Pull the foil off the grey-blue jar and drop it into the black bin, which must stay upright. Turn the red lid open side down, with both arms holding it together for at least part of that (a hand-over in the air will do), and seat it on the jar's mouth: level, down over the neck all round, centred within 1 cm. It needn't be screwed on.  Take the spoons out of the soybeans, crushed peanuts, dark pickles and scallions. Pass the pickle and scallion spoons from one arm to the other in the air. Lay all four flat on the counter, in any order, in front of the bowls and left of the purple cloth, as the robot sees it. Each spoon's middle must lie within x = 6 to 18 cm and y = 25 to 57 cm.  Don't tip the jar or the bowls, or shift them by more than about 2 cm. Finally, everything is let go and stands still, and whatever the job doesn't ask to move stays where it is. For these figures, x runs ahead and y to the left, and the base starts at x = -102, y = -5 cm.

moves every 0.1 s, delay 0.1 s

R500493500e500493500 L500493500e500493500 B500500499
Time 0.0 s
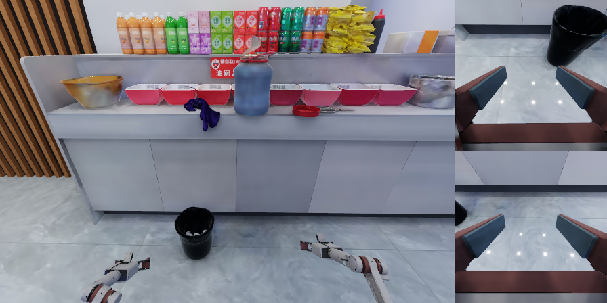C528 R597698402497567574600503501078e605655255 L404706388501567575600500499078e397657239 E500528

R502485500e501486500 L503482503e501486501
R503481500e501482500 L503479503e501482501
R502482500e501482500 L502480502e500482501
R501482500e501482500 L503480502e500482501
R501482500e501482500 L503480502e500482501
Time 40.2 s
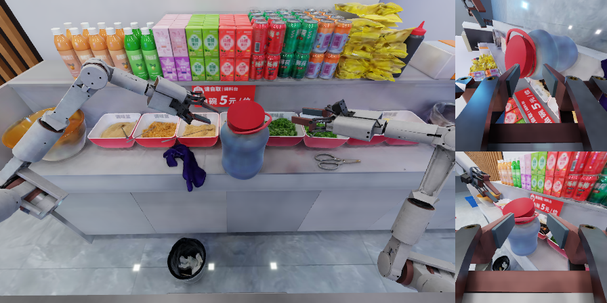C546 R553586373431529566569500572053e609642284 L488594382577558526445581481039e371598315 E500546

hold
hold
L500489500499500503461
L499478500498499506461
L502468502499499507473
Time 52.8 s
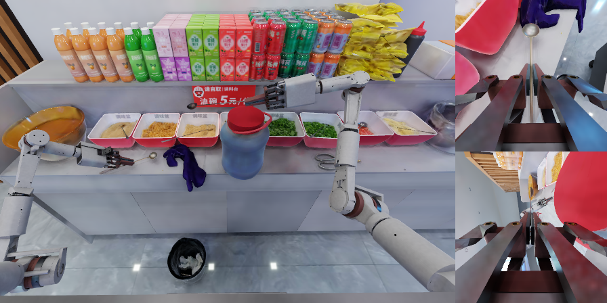C546 R513582382403523499523597494001e577613314 L396661389554573542542519412005e369637277 E500546

R485498492e500503498 L499509505
R494501496 L499505503
hold
hold
hold
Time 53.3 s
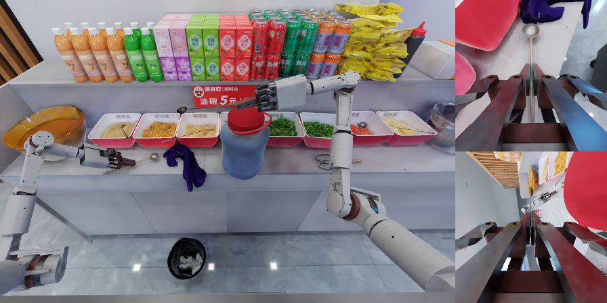C546 R507581379403523496523597495001e575614313 L395664391554573542542519411005e369637277 E500546

hold
L500500500500500500514
L500500500500500500514
L500499500500500500511
hold
hold
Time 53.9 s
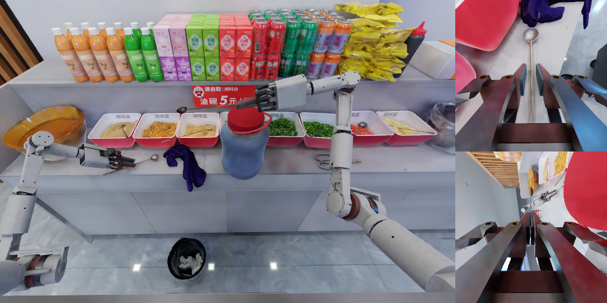C546 R507581379403523496523597495001e575614313 L395664391554573542542519412016e369637277 E500546

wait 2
L502490494
L504480489
L508472487
L509467485500501499500
L516461489499504498500
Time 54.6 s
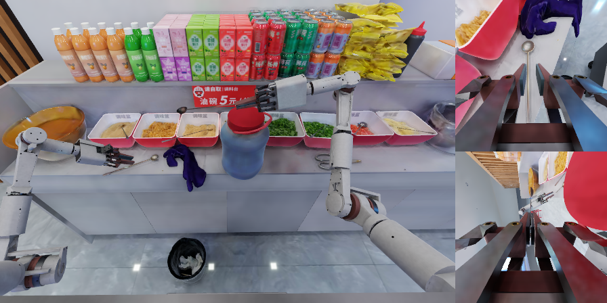C546 R507581379403523496523597495001e575614313 L398655387555572542542520411016e369636278 E500546

L523456495499507497500
L530450501499510495500
L534448503498511494500
L535447504498511494500
L535446504498511494500
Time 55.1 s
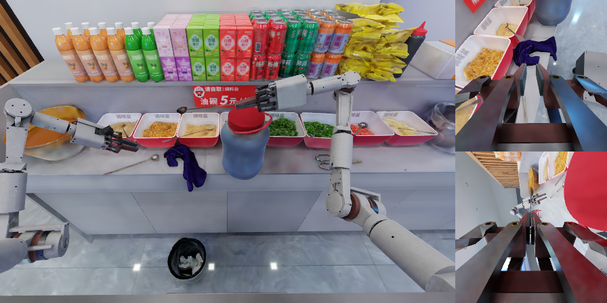C546 R507581379403523496523597495001e575614313 L412631385566569530529513405016e369626291 E500546

L535446504497512494500
L536446504497512494500
L536446504498511494500
L537446503498512494500
L542451502497512494533
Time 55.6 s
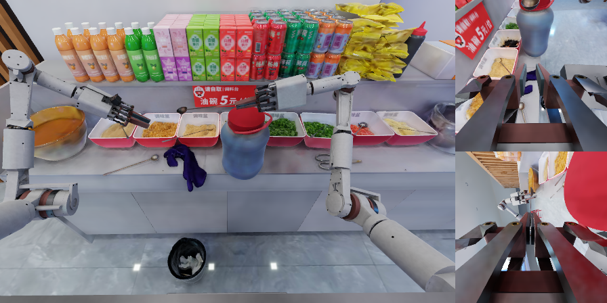C546 R507581379403523496523597495001e575614313 L432603387578561510509506401016e376608310 E500546

L546455502497511494533e521462526
L552465501498511494522e525469521
L555475499498511494505
L556482498498510495500
L552487498498508496500
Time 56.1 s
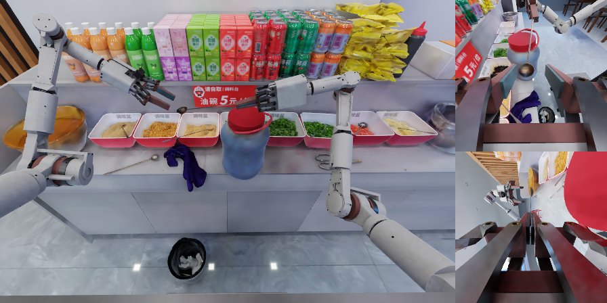C546 R507581379403523496523597495001e575614313 L458585387585552491489501401048e389591323 E500546

L537491498498505497500
L524494498499504498500
L512497499
L503499500
hold
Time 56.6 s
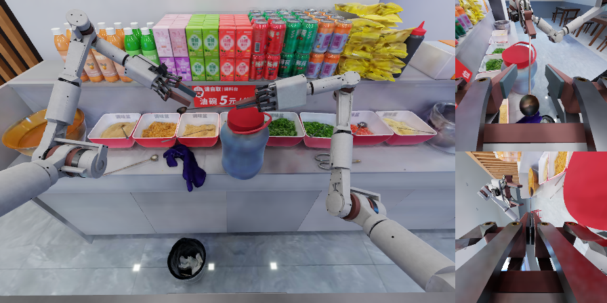C546 R507581379403523496523597495001e575614313 L473582387586548482480499402048e398586326 E500546

hold
hold
L508503499500500500479
L516507497500500500479
L522509496500500500486
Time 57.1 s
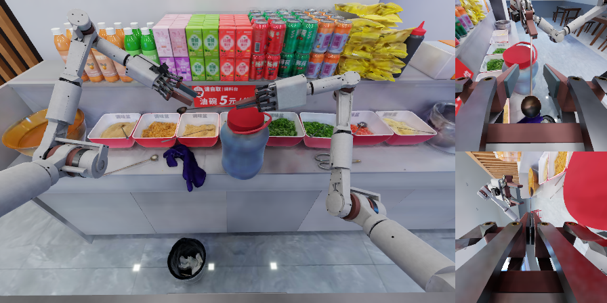C546 R507581379403523496523597495001e575614313 L474582387586548483481500402035e399587326 E500546

L523511496
L518509496
L513506497
L511505498
L511506498
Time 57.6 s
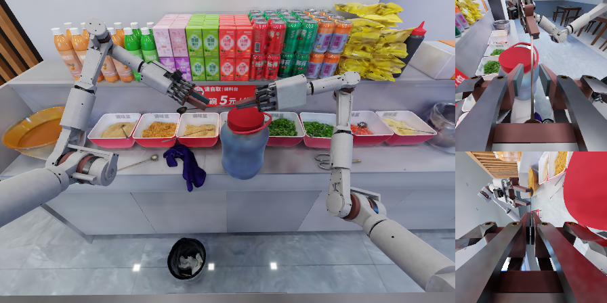C546 R507581379403523496523597495001e575614313 L484586386586548483481500402027e403591325 E500546

L506504498500501499472
L502501499500501499472
L500500500500500500484
hold
hold
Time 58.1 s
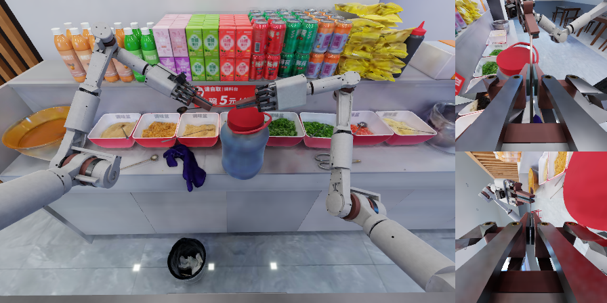C546 R507581379403523496523597495001e575614313 L486587385586548482480500402005e405592325 E500546

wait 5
R500499500500500500531
R500499500500500500531
R500500501500500500524
R500500501500500500506
hold
hold
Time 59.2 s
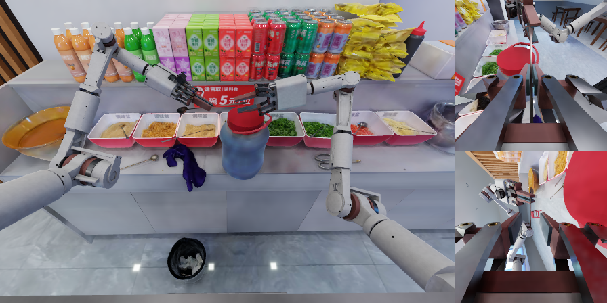C546 R507581379403523496523597495031e575614313 L486587385586548482480500402005e404592325 E500546

hold
R507498499 L489501503
R514496499 L478503505
R522495500 L464506508
R527495501500501499500 L454509509500499500496
R533498503500505494500 L448512508502494502496
R537501504501507489500 L446515505504491504496
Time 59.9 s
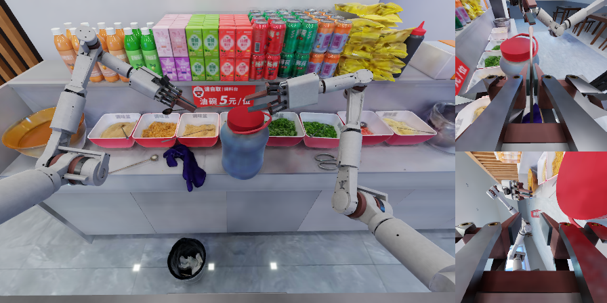C546 R517580378403525497525597494031e580613315 L469591388586548485482501402005e396593323 E500546

R542504505502510485500 L443522500506488506496
R545506506501512483500 L441524497508484507496
R546508508501512482500 L441526495509483507496
R546510510501512481500 L441526495509483507496
R544512512501513481500 L441526495509483507496
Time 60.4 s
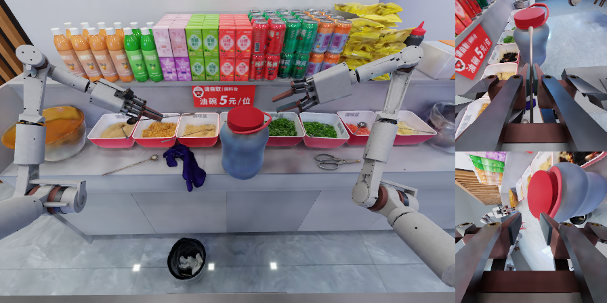C546 R537583381413548513547587489031e593611318 L442600387581557510504512401005e379609312 E500546

R543514514502513481500 L441526495508483507496
R541517517502512481500 L441526495508483507496
R539518518501512481500 L441526494508484507496
R537520519501512481500 L443528496508485506496
R536522520501513481500 L444530498507486506496
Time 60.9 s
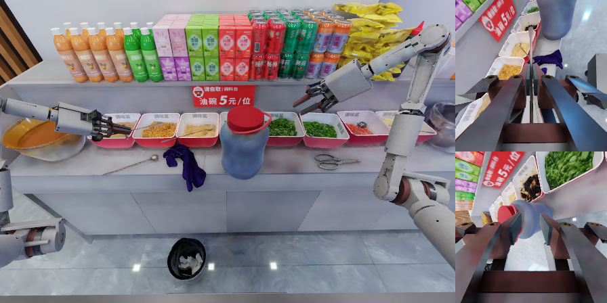C546 R561593391445577533574563476031e606606320 L408615385563563547534532412005e366627289 E500546

R536522520501513481500 L451534499504490505496
R536522520501512481500 L457535502503492503496
R535522521500512481500 L462537505502495502496
R535522520500512482500e497500501 L466539506501497501496
R533524520501512482500e492505499 L468540508
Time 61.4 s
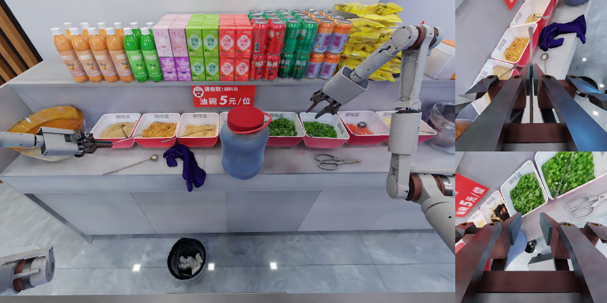C546 R580604402485588544584535458031e612604320 L384632386550562560544542421005e364636273 E500546

R528525520501511483500 L470541509
R522531519500510485521 L473539510
R520535520500509485521 L475538511
R515537518500508487514e482514495 L483532515
R510538517500507489500e477516495 L489525518
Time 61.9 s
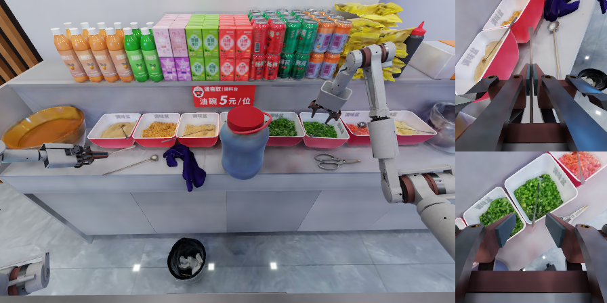C546 R593618413518587546581514443050e610606320 L370651391549562561545542421005e362637269 E500546

R504534513500505492500 L494518515
R504527511500504493500 L497515511
R504519508500503495500 L498512508
R502513505499502497500e486505498 L499510506
R501506502e488504498 L500505503
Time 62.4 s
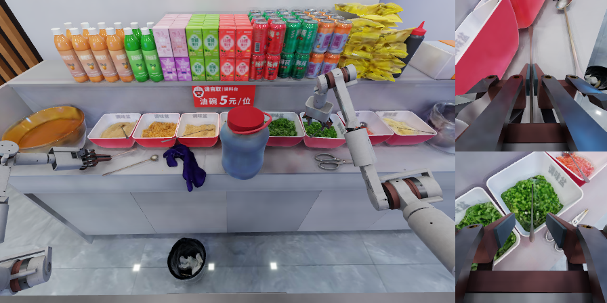C546 R597634420536582544576502435051e602611318 L366663398549563561545541421005e363635272 E500546

R498502500
hold
hold
L500500500500500500514
L500500500500500500514
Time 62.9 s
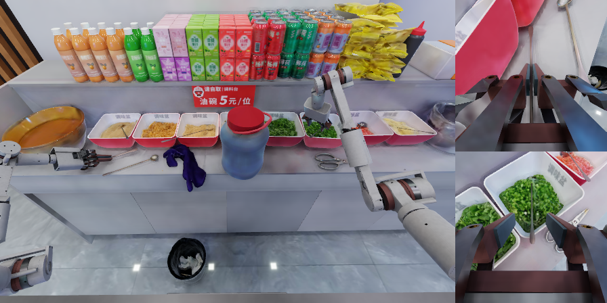C546 R597635421537582543575501434051e599612318 L366664398549563561545541421005e363635273 E500546

L500500500500500500511
hold
hold
hold
hold
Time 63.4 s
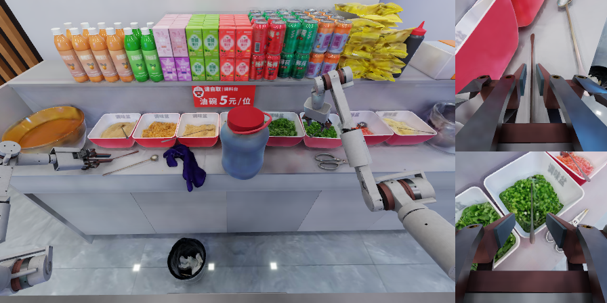C546 R597635421537582543575501434051e599612318 L366664398549563561545541421016e363635273 E500546

L502490494
L504480489
L507472486
L510468483
L522467485497498500500
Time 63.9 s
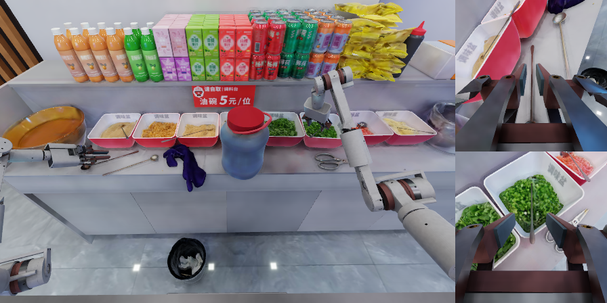C546 R597635421537582543575501434051e599612318 L369654394549562561545542421016e363636272 E500546

L533468487495497500500
L544468491494496500500
L550469493493495500500
L556470501492495500500
L556472509491494499500
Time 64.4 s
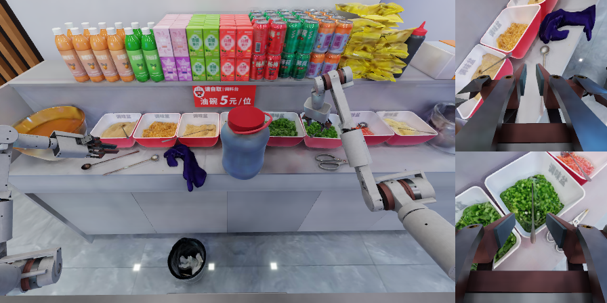C546 R597635421537582543575501434051e599612318 L389638389545569556552531421016e369636277 E500546

L555476519492494499500
L555480527491495500500
L554483531490495500500e527471546
L553483534491494499500e529468544
L552487534491494499500
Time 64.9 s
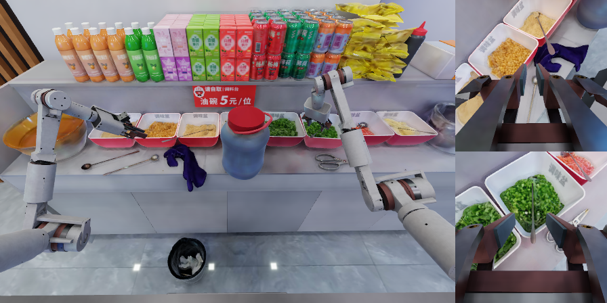C546 R597635421537582543575501434051e599612318 L415629400540578549562517423016e381627297 E500546

L553490533491494499500
L552504531492495500535
L551518528493496500535
L542525522494496499524
L535531516495497500506
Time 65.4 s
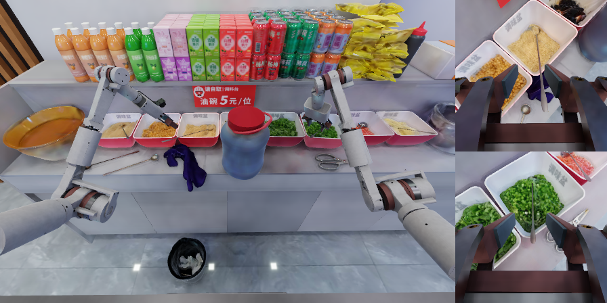C546 R597635421537582543575501434051e600612318 L443632418536585539570503429048e400612315 E500546

L525524511497498500500
L517515507498499500500
L508507504
L503501500
hold
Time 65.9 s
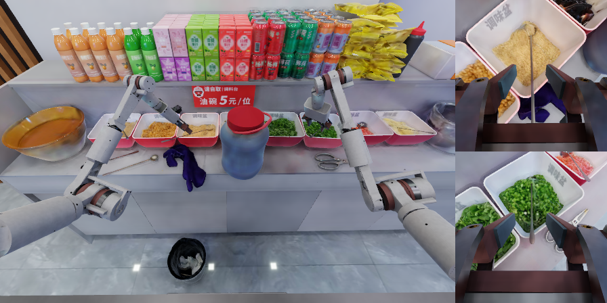C546 R597635421537582543575501434051e600612318 L453642423535586536572500431051e408610316 E500546

hold
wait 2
R504508504501500500479 L505506505499499500479
R508517507500500500479 L509512509499499500479
R508521507499500499486 L510513508500499500486
R509519507 L509512507
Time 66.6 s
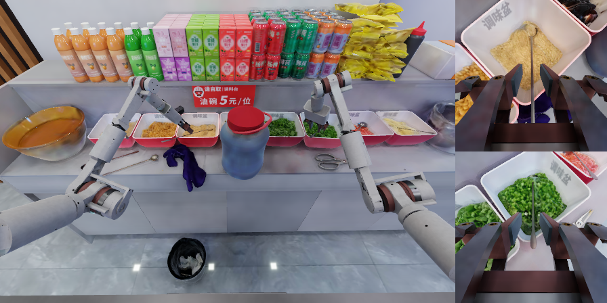C546 R598639423537582544576501435030e600613317 L455644425534587536573500432030e409609317 E500546

R508516506e494506496 L507511506
R506513505e492506496 L505511505e496496503
R503512505 L504510504e495496503
R504511505 L502511504
R503506502500500500470 L502506502499500500470
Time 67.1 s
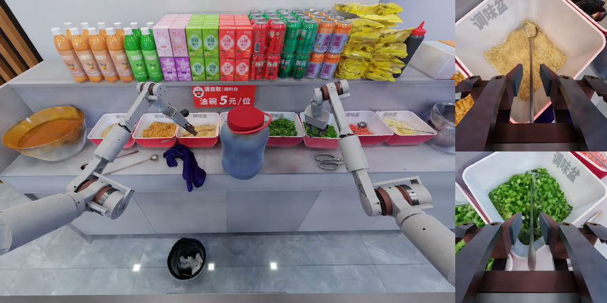C546 R602647426538582544575500434029e599615316 L458650428534586537574500432030e409607318 E500546

R501501500500500500470 L500501500499500500470
R500500500500500500482 L500499500500500500482
L500500500500500500495
L500500500500500500495
L500500500500500500495
R500492500 L500492500
R500485500 L500484500
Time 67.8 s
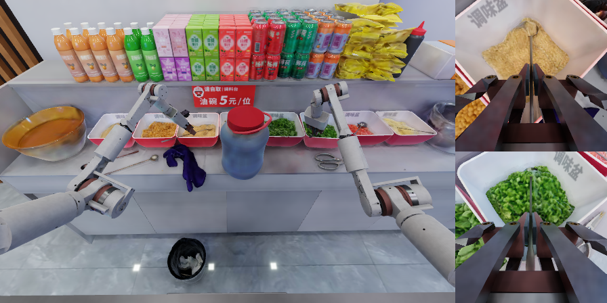C546 R603648426538582543575500434005e598615316 L459651429534587536574499432006e410607318 E500546

R500479497501500499496e493499501 L500476498502500498495
R500474496503500498496e492501499 L500472495504500496495
R497469492504500498496 L500468492506500495495
R499466489505500496496 L500465490507500494495e485515491
R500465490505500495496 L500465490507500493495e485514491
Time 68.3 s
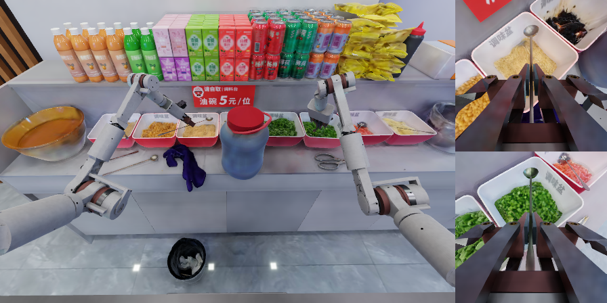C546 R603635424540579547575501434005e597615316 L459635427539581543574500432006e407609317 E500546

R500467490505500496496 L498467489507500494495
R500475493504499497496e492504497 L499475492505500495495
R500484495502500498496e489504497 L499484495503500497495
R498493497 L500492498
R499498499 L500498499
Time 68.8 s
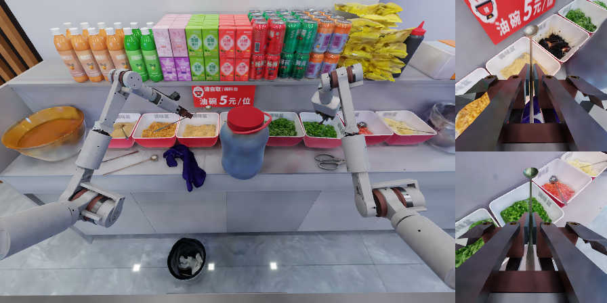C546 R603622420545573552575500434005e595616315 L459622423546574550573500432006e403614314 E500546

hold
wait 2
R493492497501494499496 L491499493502501500495
R486484494502489499496 L481499486504503501495
R478475490503483500496 L467501476506505503495
R472467487503478499496 L458500469508506505495
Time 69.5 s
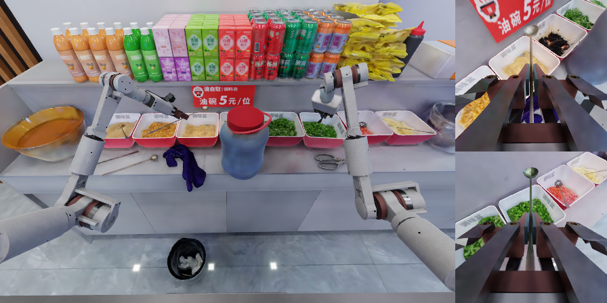C546 R598616418538572558583501444005e596617314 L454621418547572551571504430006e398618310 E500546

R469463485504476499496e499505496 L451500465509507505495
R466462485504474499496e496502498 L449500462510507505495
R462465484503474500496 L447501462510507505495
R461467484503474500496 L448501462509508505495
R459472484503474500496 L448503464509507505495
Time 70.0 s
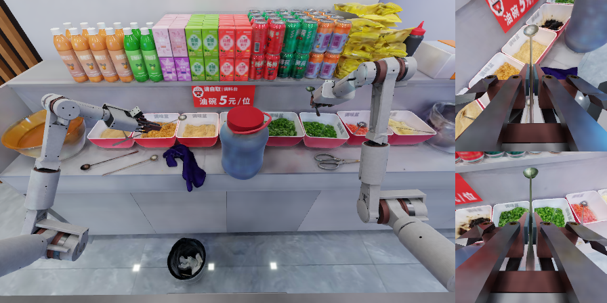C546 R579599409507568573599501490005e597619313 L429620398548567557559523423006e378630293 E500546

R455476484503473500496 L447505464509506505495
R452483484502473500496e487496503 L448517473507505505495
R451487484501474500496e483496503 L450524482506504504495
R449493485500475501496 L456533492503502502495
R448496486500475501496 L461537500
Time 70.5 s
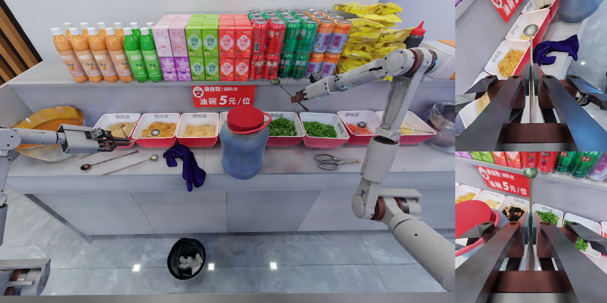C546 R555589400469565570592500540005e593617314 L403628384549562561547539421006e362636271 E500546

R448498486500475500496 L466540505
R448498485500475500496 L468541509
R447498485500475500496 L471540511
R447498485500475500496 L474539511
R447498485499475500496e475487506 L482532514
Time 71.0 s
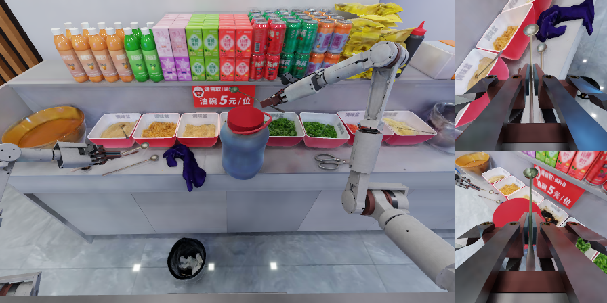C546 R527588391441565548563500578005e585613316 L386648387549562561547540421006e359638262 E500546

R449498485499475500496e474485506 L489526517
R450497485500477501496 L494520515
R456498487500479501496 L497514511
R467498490500484500496 L498512508
R478498493500490500496 L498511506
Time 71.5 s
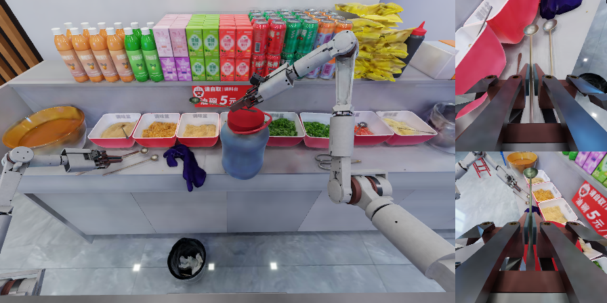C546 R504587384426564520527501596005e575606319 L381660393549563560547539421006e360638264 E500546

R489499497500496500496 L499506503
R497500499
hold
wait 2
L501499500501500500514
L501499500501500500513
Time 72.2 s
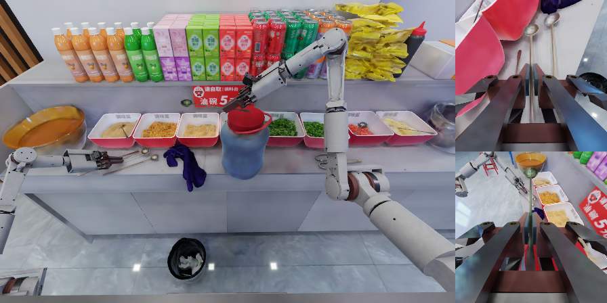C546 R498587382425565514519501598005e573604320 L381663395549563560547539421006e361638265 E500546

L500500500500500500510
hold
hold
hold
hold
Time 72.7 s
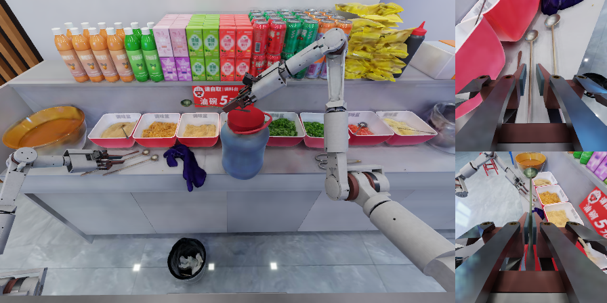C546 R498587382425565514519501598005e573604320 L381663395549562561547539421017e361638264 E500546

L502490494
L504480489
L507472486
L509467484500501500500
L518463489498504500500
L527459493497506500500
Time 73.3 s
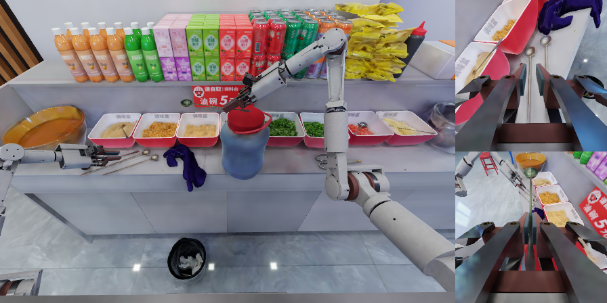C546 R498587382425565514519501598005e573604320 L385650389550563559546539420017e359637265 E500546

L535453497496509500500
L540452499495510500500
L541450501495510499500
L542451501495511499500
L542451501495511500500
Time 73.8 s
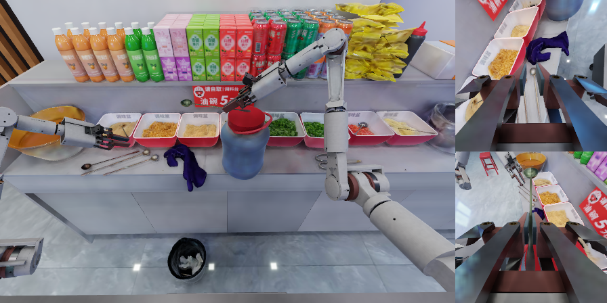C546 R498587382425565514519501598005e573604320 L405627387560567543532529410017e357625282 E500546

L542451501495510500500
L542450501495510499500
L543450500495511499500
L543450500495511499500
L543450500495510499500
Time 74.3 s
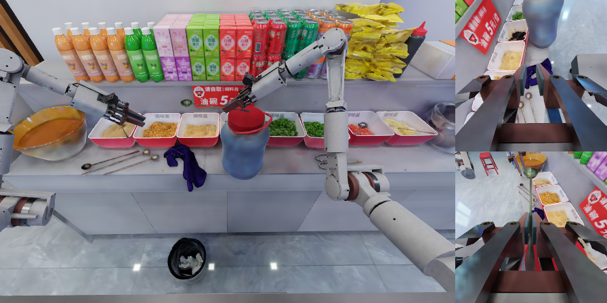C546 R498587382425565514519501598005e573604320 L428602387568570523514519403017e363605306 E500546

L544454500495510499500
L547457500495511499500
L554466499494511499533
L559475499494512499533
L557485498495511499522
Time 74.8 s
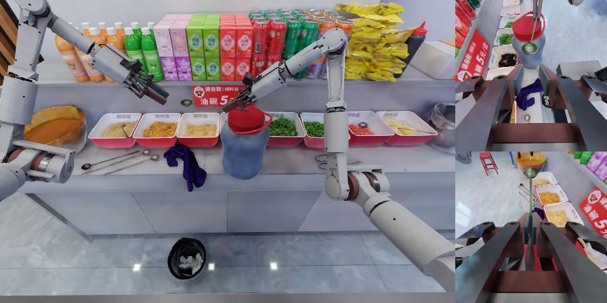C546 R498587382425565514519501598005e573604320 L454581388572569502495507400036e380584323 E500546

L553491498495510500505
L539495499496507500500
L526496499497504500500
L512498499
L503499499e508500501
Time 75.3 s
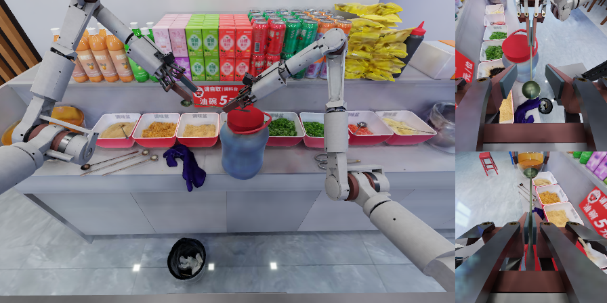C546 R498587382425565514519501598005e573604320 L474578387572568486481499402048e395572329 E500546

L500499500e505502500
hold
hold
hold
L507505499500500500479
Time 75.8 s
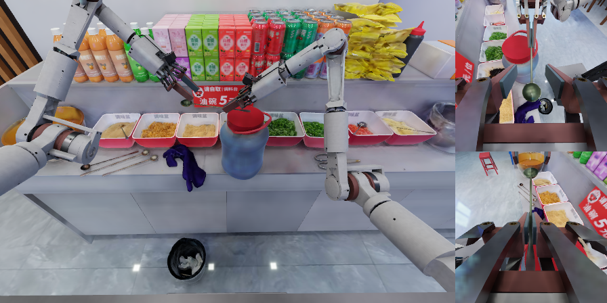C546 R498587382425565514519501598004e573604320 L475578387572568486482500402048e398572329 E500546

L514511497500501500479
L518515495500501500486
L519515495
L515513496
L511510497e513511498
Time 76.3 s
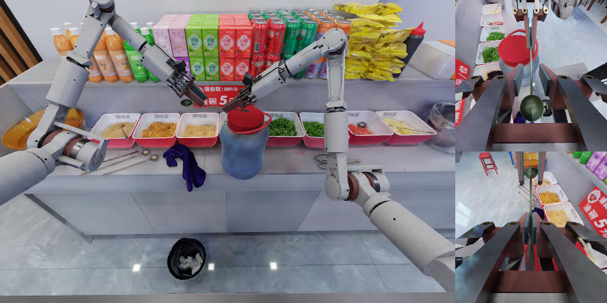C546 R498587382425565514519501598004e573604320 L482583385572568486480500402028e401577329 E500546

L509508498e513510498
L510507498
L505504499500500500472
L501501499500500500472
L500500500500500500484
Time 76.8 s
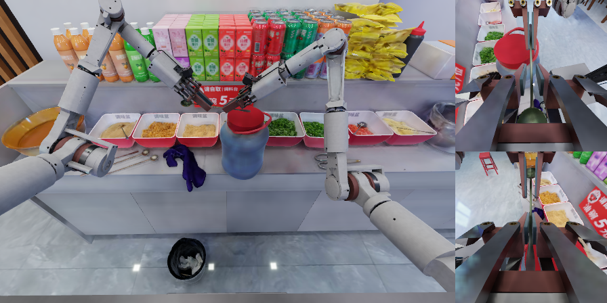C546 R498587382425565514519501598004e573604320 L486587385571568486480500402011e405581328 E500546

hold
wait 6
R500499500500500500528
R500499500500500500528
R500500500499500500522
R500500500499500500505
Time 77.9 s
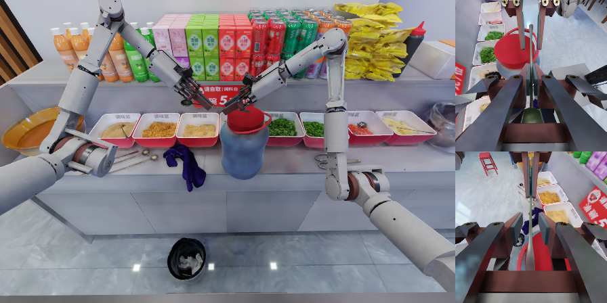C546 R498587382425565514519501598029e573604320 L486587385571569486481500402005e404581328 E500546

hold
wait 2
R504497500 L489499502
R508495499 L479497504
R514492497 L465496508
R518490496 L456496510
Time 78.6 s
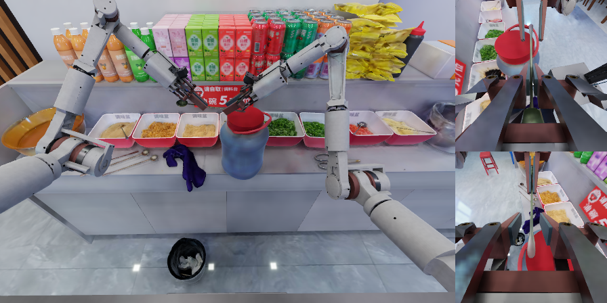C546 R500586381425565513518501598031e573603320 L480587386571568486481500402005e401581328 E500546

R521491496501502501540 L450501508502497500496
R522492496501504502540 L447505505504495500496e472519492
R527495494501507503536 L444515502507492501496e468534485
R531498492502509504517 L444519499509490501496
R534500490502510504506 L442523497509489501496
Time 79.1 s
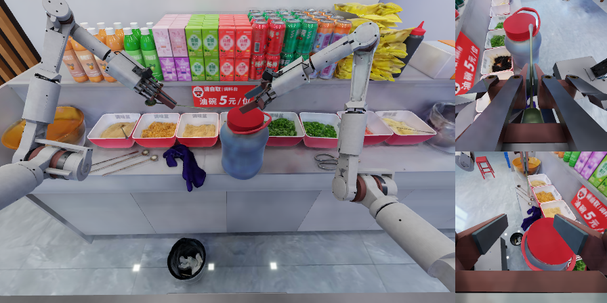C546 R510581379424563518524500597072e578605320 L456588388572570495487507401005e388586325 E500546

R535500490502511505500 L442524497509489501496
R535499491502511505500 L442524497509489501496
R536500490501511505500 L442523497509489501496
R533500491502510504500 L442523496510489501496
R528500492502509503500 L443524496509490501496
